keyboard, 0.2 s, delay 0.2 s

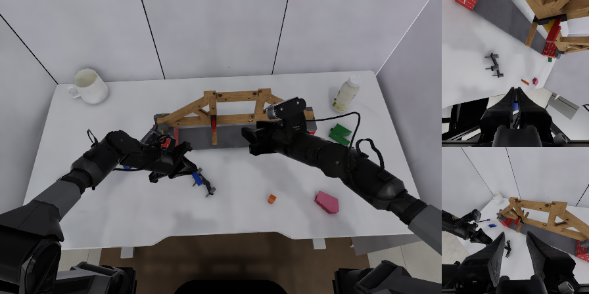R 66 562 323, -63 51 59, 77 32 55, 40. L -89 674 273, 65 76 10, 69 -64 34, 5. Camera 834, -2 90 44, 100 2 0

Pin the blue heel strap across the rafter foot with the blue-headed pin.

R> a11 f9 s8 L> a4 f5 s1 k1 q1 x5
